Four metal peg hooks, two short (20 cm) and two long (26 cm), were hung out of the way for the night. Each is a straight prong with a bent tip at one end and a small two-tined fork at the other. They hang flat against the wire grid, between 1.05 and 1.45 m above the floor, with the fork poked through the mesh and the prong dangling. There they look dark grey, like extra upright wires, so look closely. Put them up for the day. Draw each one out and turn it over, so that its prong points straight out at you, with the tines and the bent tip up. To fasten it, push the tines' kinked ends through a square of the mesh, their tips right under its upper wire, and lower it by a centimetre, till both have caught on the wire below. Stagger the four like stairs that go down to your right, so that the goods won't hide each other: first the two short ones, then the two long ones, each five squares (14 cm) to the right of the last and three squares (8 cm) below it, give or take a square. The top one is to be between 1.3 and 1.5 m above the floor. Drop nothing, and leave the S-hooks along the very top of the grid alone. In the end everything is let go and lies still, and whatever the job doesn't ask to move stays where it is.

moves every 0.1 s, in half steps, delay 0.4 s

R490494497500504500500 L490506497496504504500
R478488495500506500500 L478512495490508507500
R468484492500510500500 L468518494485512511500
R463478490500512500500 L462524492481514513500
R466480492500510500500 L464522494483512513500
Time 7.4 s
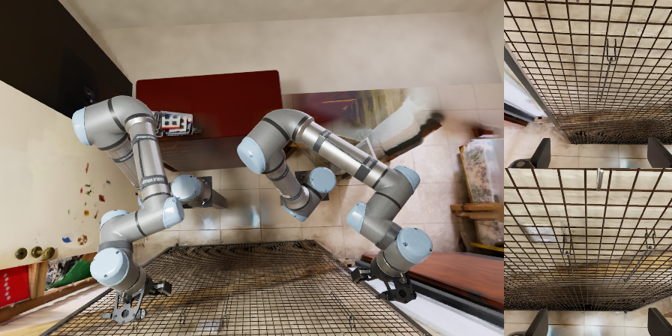C578 R418727187502589455400499494088 L598728198501589454400499494088

R464480492500512500500 L462522492481512513500
R463478490500512500500 L462524492481512513500
R461478489500512500500 L460524491479514513500
R459476489500512500500 L458526491479514513500
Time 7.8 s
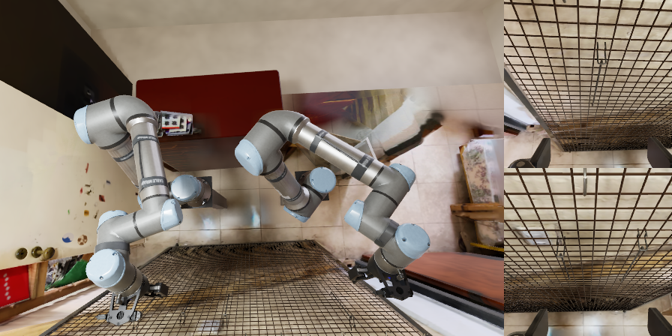C578 R415726186500589455400499498088 L595729197496586449400495499088

R463478490500512500500 L462524492481514513500
R463478490500512500500 L460524491481514513500
R461478489500512500500 L460524491481512513500
R459478489500512500500 L458524491479512513500
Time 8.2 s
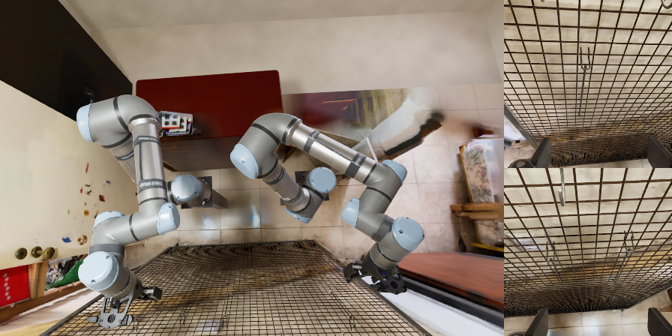C578 R411723185498589455400499502088 L591732196489581443401490504088

R457476489500512500500 L458526491479512513500
R461478489500512500500 L460524491479512513500
R461478489502512500500 L460524491479512513500
R461478489502512500500 L460524491479512513500
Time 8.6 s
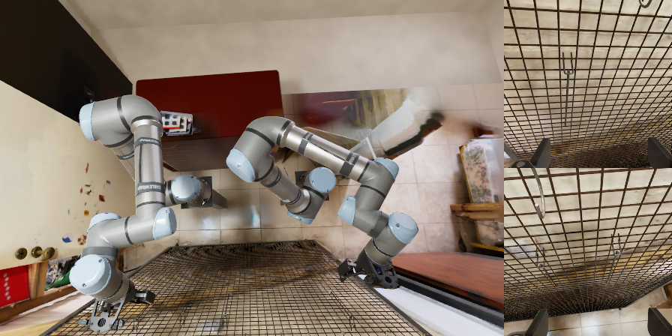C578 R406721184495589455400499507088 L586735195481576437402485511088

R459478489500512500500 L458524491479512513500
R459476489500512500500 L456526491477512513500
R460478491500512500500 L458524491479512513500
R462478492500512500500 L458524491479512513500
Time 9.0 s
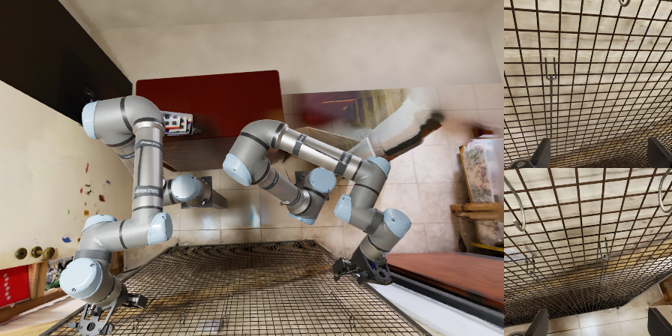C578 R401718182493589455401499512088 L581737194474569432403481517088

R464480492500512500500 L458524491479512513500
R464480492500510500500 L459524489477512513500
R464480492500510500500 L459524489477510513500
R466480492500510500500 L458524491477510511500
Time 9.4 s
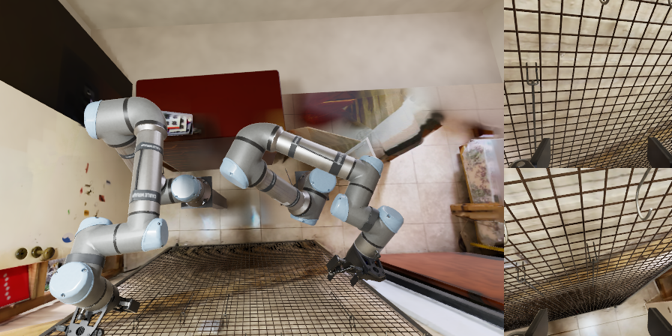C578 R396716181491589456402499517088 L576740193467561428405478524088

R468482492500510500500 L458524491477510511500
R472484492500508500500 L458526491477510511500
R472486492500508500500 L458526491477510513500
R474486492500508500500 L458526491477510513500
